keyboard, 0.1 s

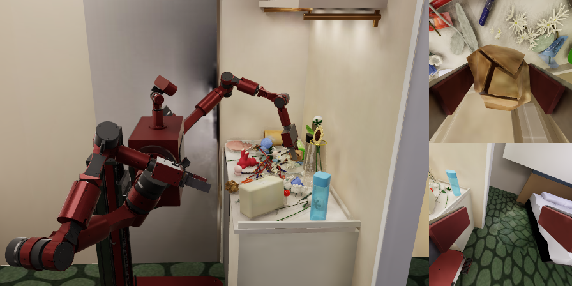R -31 492 1012, 92 38 1, 13 -28 -95, 92. L 417 760 1903, 32 94 -12, 35 0 94, 64. Base. Head 22 38. Camera 856, 0 34 94, 100 0 0

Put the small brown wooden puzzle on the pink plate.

L> a11 r20 w5 q3 x41
